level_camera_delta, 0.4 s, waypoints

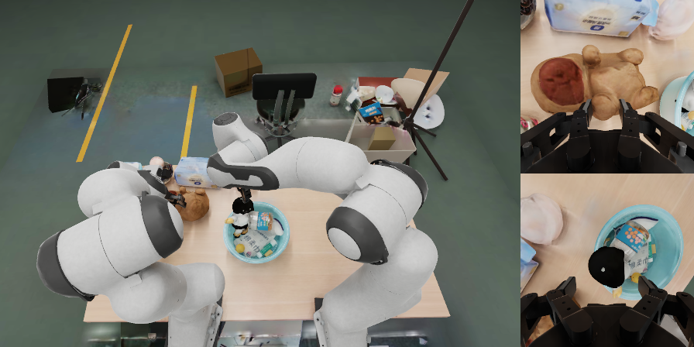R -62 934 529, 8 99 -15, 50 -17 -85, 85. L -299 1015 522, 35 92 16, 93 -33 -15, 36. Camera 1147, 1 84 55, 100 -1 0

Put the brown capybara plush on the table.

R500503500500500500500 L500500501500500500469
